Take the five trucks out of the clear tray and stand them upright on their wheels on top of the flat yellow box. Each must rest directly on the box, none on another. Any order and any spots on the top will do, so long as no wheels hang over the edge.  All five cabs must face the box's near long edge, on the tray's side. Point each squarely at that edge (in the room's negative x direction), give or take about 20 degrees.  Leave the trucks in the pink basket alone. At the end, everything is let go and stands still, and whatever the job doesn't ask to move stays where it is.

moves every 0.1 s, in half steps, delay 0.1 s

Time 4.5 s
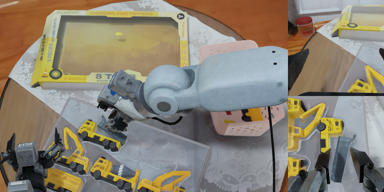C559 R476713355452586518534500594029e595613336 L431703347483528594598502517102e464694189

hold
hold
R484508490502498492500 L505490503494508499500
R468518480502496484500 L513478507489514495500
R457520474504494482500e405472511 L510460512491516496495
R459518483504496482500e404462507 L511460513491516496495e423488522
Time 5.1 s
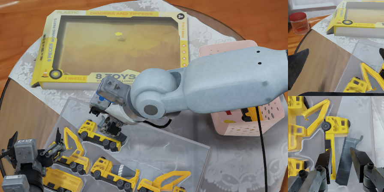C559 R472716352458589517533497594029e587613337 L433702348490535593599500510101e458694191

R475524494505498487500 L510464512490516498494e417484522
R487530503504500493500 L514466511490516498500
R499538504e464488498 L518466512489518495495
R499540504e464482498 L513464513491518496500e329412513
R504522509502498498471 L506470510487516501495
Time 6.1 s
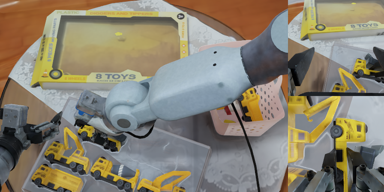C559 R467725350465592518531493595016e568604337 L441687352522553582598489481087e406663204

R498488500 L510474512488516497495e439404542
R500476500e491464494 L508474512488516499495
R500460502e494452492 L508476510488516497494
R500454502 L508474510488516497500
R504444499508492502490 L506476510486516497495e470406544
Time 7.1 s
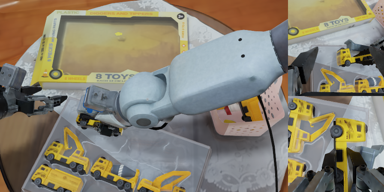C559 R469707352456586527515478596016e576590335 L449674356549566557586473456077e389621226

R528488494523472505490 L508482510488514497495
R528488496523472507490 L506482508488514497500
R528490494523472507490 L507486506486516497500e513434550
R528490494523472505490 L506486508486514497500
R530490496523474505490 L506490508488514497495
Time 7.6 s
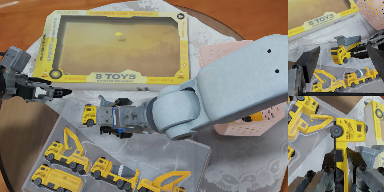C559 R474703352442575532492455589016e584585333 L453669357560569541577464447072e391606239

R527488498523474507490e539494492 L511492505488514497495
R529490498523472507490e541496493 L514502501488514497495
R529490498521474507490 L515506497488516497500
R529490498521474505490 L516514493487516495500e527466551
R527488500523474505490 L520520492487514495500e531464554
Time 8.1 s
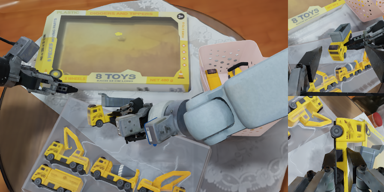C559 R479699352428562531475435572016e593584331 L459669357568569523566455440066e396599251

R526490502523476505490 L515532489488514499500
R524494501520480504490e526500494 L517532487490512498500
R522496501514484503490e524502495 L515530489492508498500
R518498502508488502490 L513526489494506499500e522480530
R514500503506490501490 L512520490494506499500e524472528
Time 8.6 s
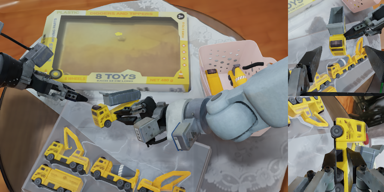C559 R483696352419553526466422553016e598583330 L464675354572568510558447438066e401596261

R511496507508492502490 L504518491494506501500
R511498505506494501490 L503514497
R510498502504494501490 L505514495498504500500
R510498502506494501490 L508514494496504499500e520482521
R509498504506494501490 L508514494496504499500e523478524
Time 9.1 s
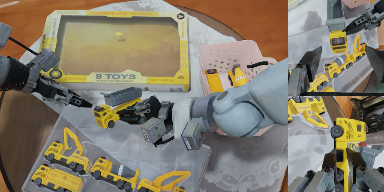C559 R485695352416549523465418545016e600583329 L467678352574568504554444437066e405593265

R510500502 L499512496
R507502504 L498504500
R506500501
R504502501
R504502501
R504502501
hold
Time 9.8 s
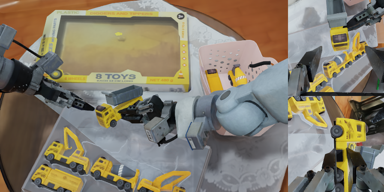C559 R486694352415548522464417543016e601583329 L467680351573568502554444437066e407591268

hold
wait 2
L516522500500502500494
L535542500500502500494
L546554496498500502492
L546552494498500500495
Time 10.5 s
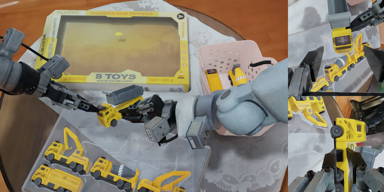C559 R486694352415548522464417543016e600583329 L471685352573568502554444437060e408592270

L538536494498502500491e519504525
L528526496498502500493e520496521
L511514496500502502460
L501506496500500500460
L500504498498500500461
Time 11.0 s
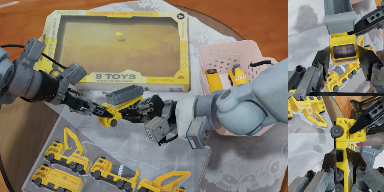C559 R486695352415548522464417543016e600583329 L478692352573568501554444437039e411594274

L500502498498500500464
L500502498500500500464
L501502496500500500464
R500500498502500500514
R500498500502500500514
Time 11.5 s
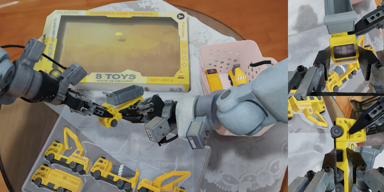C559 R486695352415548522464417543017e600583329 L478692352573568501554444437037e411594274

R500498500500500500512
hold
hold
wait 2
R512494494
R523486489
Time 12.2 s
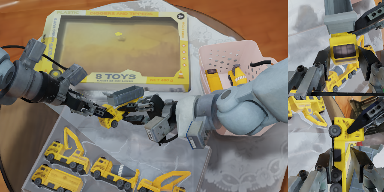C559 R486694352415548523464417542029e601582329 L478692351573568501553444437037e411593274

R522486482494506499500 L480506524503488507490
R515488477486512497500 L460512548507476516490e500480492
R509492479490508498500 L469504538508482512490e505476497
R489500483486514499500 L470504534506484512490
R475510484478522497500 L463514547507478516490
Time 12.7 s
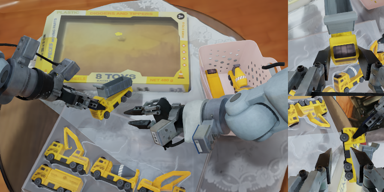C559 R490692349418551525466421551029e605579326 L472694359566574513566451443037e411591273

R474508478482512498500 L471508537506482512490
R472510477482512498500e492518510 L474504535506482510490
R471516483479522495500e486524515 L462508549509476514490e508482502
R472508479484514498500 L474504535506484512490e513480507
R470510479482512498500 L472508533505484513490
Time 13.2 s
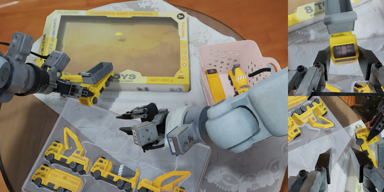C559 R484695346425559529475433570029e601582329 L462697370553580530581463454037e411589272

R469518483477520495500 L462512549509476516490
R471510485484514498500 L474506535506484512490
R471508485484514498500 L478504536506484512490
R470516489479522495500 L464508551509476514490
R470508487486514499500 L477506538506484510490e519494517
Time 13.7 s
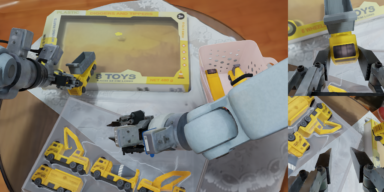C559 R478698341432567530485448584029e595586332 L452700380535583543592477469037e413587274

R472508490484514498500e485530513 L478510536506484512490e522496521
R472516488476522497500e478536514 L458510552508476518490
R468508489484516500500 L470506540506484512490
R472508490486514499500 L479510540506486510490
R472514490480518496500 L465512556509478514490
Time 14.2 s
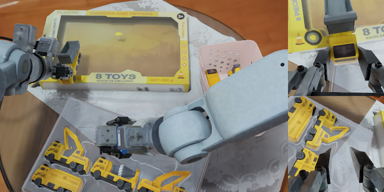C559 R471701338438573528498463593029e589592334 L445702390517584552598489484037e417588278

R470510489484516498500 L473512547508482512490
R471510491484516498500 L482516551505488507490
R474514490480518496500 L482520562503488507490
R471510491484516496500 L486518560503490505490
R471510491484516498500 L491520547503496503490e519544525
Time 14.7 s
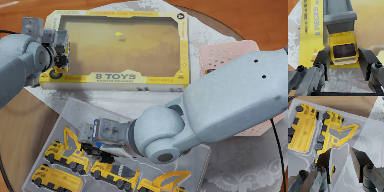C559 R465705335445580524512479597029e581596336 L439707403503583556600499497037e424595286

R474512490482518498500 L494524534e513542517
R477510495486516497500e467506501 L501524525
R480506496490510498500e473500500 L503516521
R484504498492508500500 L501504513
R486504499492510500500 L503502505
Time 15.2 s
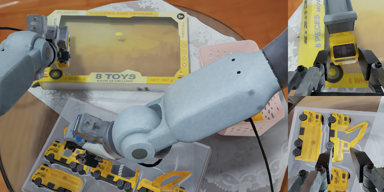C559 R460707332449584520524491597029e574599337 L438712410501582557600500499037e427602290

R485508495490510498500
R485506495490508498500
R486506499492508498500
R486506497492508498500
R491504496496506499500
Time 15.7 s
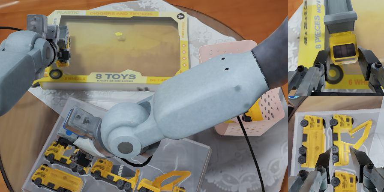C559 R456708331452586517532499595029e571601337 L437712410501582558600500499037e428603291

R496502501
hold
hold
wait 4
R480522506 L500502500500500500520
R460544512 L500506500500500500520
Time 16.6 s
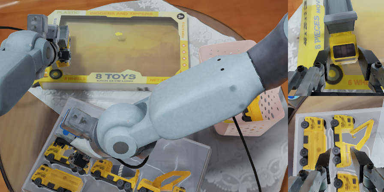C559 R455709331453586518533499594029e569603337 L438712410501582557600500498038e428603291

R472536508 L500504500500500500517
R479536512 L496498501500498500505
R468542513 L493496503
R478546507e480546498 L492470488
R490536506e496542499 L492446472
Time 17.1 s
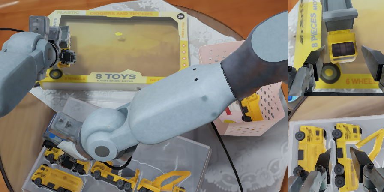C559 R446719333452586517533499594029e560610337 L439713409502582557600499498055e427603290

R497522503 L493448476
R497518503 L503456468501506496500e463468465
R496522501 L507458450497512493500e455466455
R498522500 L501460457497510493500
R502512500498498500471 L507468469497510493500
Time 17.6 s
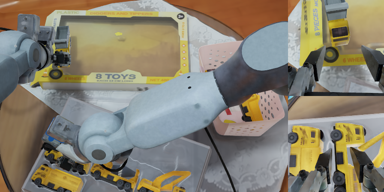C559 R445724334452586518534499594029e559616336 L439702400507583555600496493055e419594282

R502504500498498500471e508512502 L510482465496512491500
R504502501500500500482e508512502 L502484464498512491500
R504502501500500500484 L500484463497512493500
R504502501500500498484 L504484464495512493500
R504502501500500498484 L504482466496512491500e494476482
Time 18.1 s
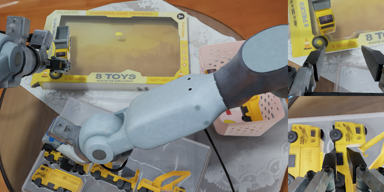C559 R444725334452586517533500594016e560618336 L443698391520584551597488481055e414589276

R504490501 L502482466496512491500e494474482
R502478500 L498484465497512493500
R498460502 L500486465497512493500
R496450501 L502486466495512493500
R503438505509492504490 L504484466496512491500
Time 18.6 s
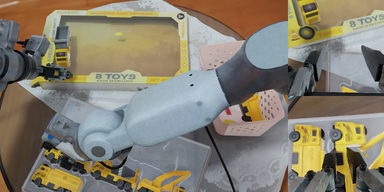C559 R445721334453587516533500594016e561615337 L446695381534583544593478470055e412585271

R513430507516486504490 L503484468496512491500
R523444505521478505490 L500486465495512493505e502478490
R526464504527474506490 L501484467497512493505e506476493
R536482504528474504490 L499484469497512493500
R534484502526472504490 L504486466495512493500
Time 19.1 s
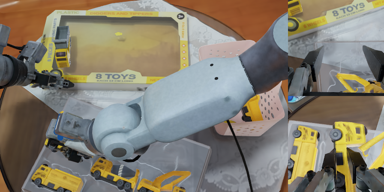C559 R450709336446581524517483597016e568605337 L449691372546582535586469459059e411582268

R534482506526472504490 L501486467498510491500
R534482506528474504490 L499484469498512491500
R534484506528474504490 L502486466495512493500e505488497
R536484504526474504490 L501484469497512493500e506486499
R536484506526474504490 L501484469497512493500
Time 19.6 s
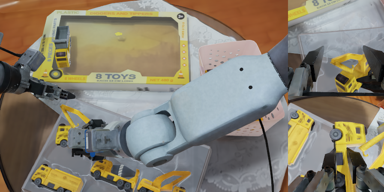C559 R458704339436571529495458591016e577598337 L452688362557578525577460451060e410581267

R536484506528474504490 L501486469497512493500
R536484506528474504490e543484493 L503484470498512491500
R535484508526474504490e543486493 L500484471496512491500
R535484508526476504490 L498486471496512491500
R535484510528476504490 L501488469497510493500
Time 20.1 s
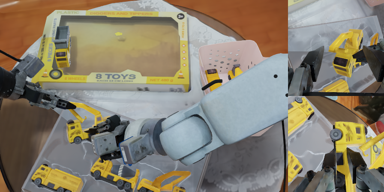C559 R466700341426560529476436573016e587593335 L455684353566574514566452443060e410580266

R521492505516486504490 L498496483499506496500
R519492506512488501490 L500494484499506496500
R518486504518482504490 L500492482499506496500
R521488509518486504490e524492493 L500492482499506496500
R515496505508494500490 L496496489
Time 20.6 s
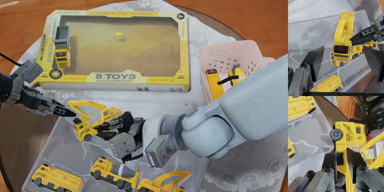C559 R471697342419553526468424557016e592589333 L457682347571571507559447440060e410580266

R509494504506494501490 L495496493500504498500
R507490504510490502490 L496494489500504498500e503496503
R513492507512490503490 L496496491498504498500
R512490509512490503490 L500494490498504498500
R512492509510492502490 L500494492500504498500
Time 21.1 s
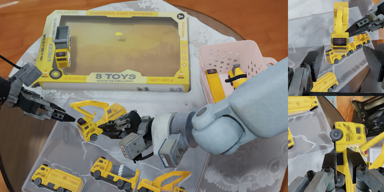C559 R474696342417550523464419547016e595588332 L457680344573568503555444438060e410580266

R508492508508496502490 L498496491
R505494505 L497500497
R499494504 L494500501
R500496502 L494500501
R500496502 L494500501
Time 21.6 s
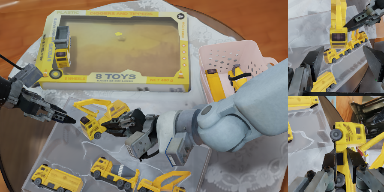C559 R476695344416549523464417543016e596587332 L458680343574568501553443437060e410580266

R498496502 L494500501
L496500501
hold
hold
L518522502
L538544504
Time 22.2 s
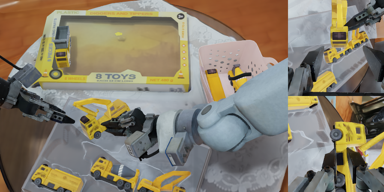C559 R476695344416549523464417543016e596587332 L457681343573568502554444437060e410580266

L553552500498502498496
L554552498
L541538499498502498491
L531524497498502498493e498522510
L518510502500500500460e496514501
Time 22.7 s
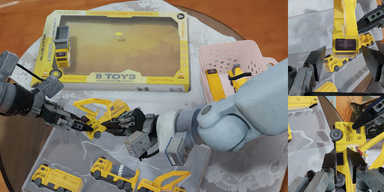C559 R476695344416549523464417543016e596587332 L467692343573568501553444437053e412585271

L508502500500500500460
L504500501500500498460
L502500500500500498466
L502500500498500500466
L502500500498500500466
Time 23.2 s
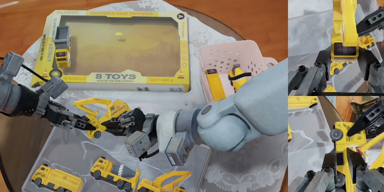C559 R476695344416549523464417543016e596587332 L468693344573568502553444437035e411587271

R500500500500498500514
R500500500500498500514
R500500500500500500512
R502502502
R502502500
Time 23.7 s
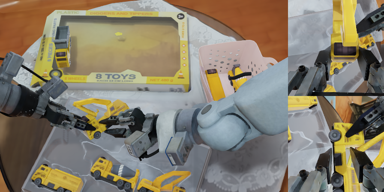C559 R475694344415548522464417542029e596586331 L468693343574568501553443437035e411587271

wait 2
R513494495
R525486489
R533486481494506499500 L493506529504488509490
R536488475488512497500 L487512559509476516490
R523492481490508498500 L496504538506484510490
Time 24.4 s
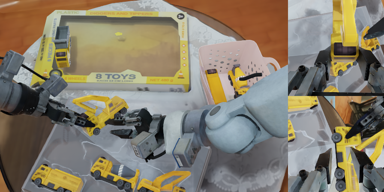C559 R480692342416549524465418546029e600585330 L467694348570571507560447440035e411586271

R512502484486512497505 L496506536506484512490
R512512484478520497505 L487514557508474518490
R504506482486512499500e516516500 L496506538506484512490
R502510482484512496505e514520501 L498506536506486510490
R504514482476520497500 L487514557509476516490
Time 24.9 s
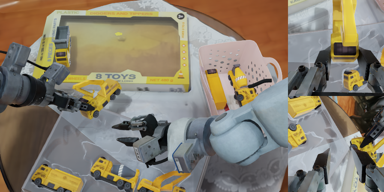C559 R484693339421555528470426560034e605585329 L464696360559578523575459449035e412584271

R500508484484512498500 L496508536506484512490
R500510484486514499500 L498506534504484511490
R504516484478522497500 L487512559507474516490
R500510482484512498500 L498506538506486512490
R499508485486512499506 L498510536506486512490
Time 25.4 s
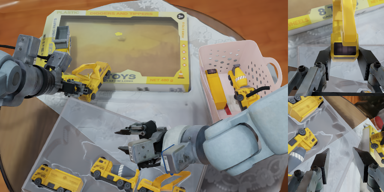C559 R485696335427562530479438576037e605589330 L462699373542582538588472463035e415583273

R505516485479522495506 L485516556508474518490
R501508486484514498500 L498510538506484512490
R497506485486512499505e505522503 L498510536506486510490
R502516484478520497500 L483516556509474516490
R499508485484512498500 L495510540506484512490
